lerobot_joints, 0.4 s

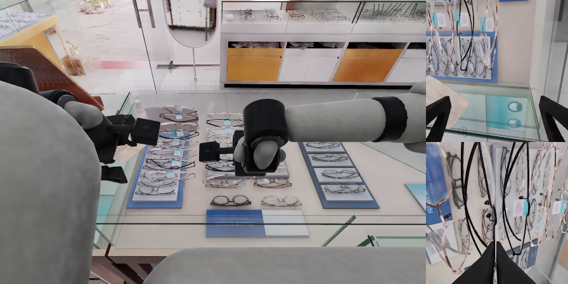R joints -61 31 -80 -127 38 84 10, 409 -16 247, 47 0 -88, 88 -1 47, 2. L joints -48 111 -53 -149 14 22 -49, 354 250 315, 17 -17 -97, -99 0 -17, 89. Torso joints 639. Base. Camera 64 61 668, 70 1 -71, 0 -100 -1
{"right_j1.pos": -61.4, "right_j2.pos": 31.1, "right_j3.pos": -79.5, "right_j4.pos": -126.5, "right_j5.pos": 38.4, "right_j6.pos": 83.8, "right_j7.pos": 9.9, "right_grip.pos": 2, "left_j1.pos": -48.3, "left_j2.pos": 111.0, "left_j3.pos": -53.3, "left_j4.pos": -149.2, "left_j5.pos": 13.7, "left_j6.pos": 21.7, "left_j7.pos": -49.0, "left_grip.pos": 99, "t1.pos": 638.8, "forward.pos": 0.0, "left.pos": 0.0, "turn_left.pos": 0.0}

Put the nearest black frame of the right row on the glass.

{"right_j1.pos": -65.7, "right_j2.pos": 32.4, "right_j3.pos": -75.8, "right_j4.pos": -130.0, "right_j5.pos": 41.6, "right_j6.pos": 86.1, "right_j7.pos": 7.3, "right_grip.pos": 0, "left_j1.pos": -48.3, "left_j2.pos": 111.0, "left_j3.pos": -53.3, "left_j4.pos": -149.2, "left_j5.pos": 13.7, "left_j6.pos": 21.7, "left_j7.pos": -49.0, "left_grip.pos": 99, "t1.pos": 638.8, "forward.pos": -0.2, "left.pos": 0.0, "turn_left.pos": 0.0}
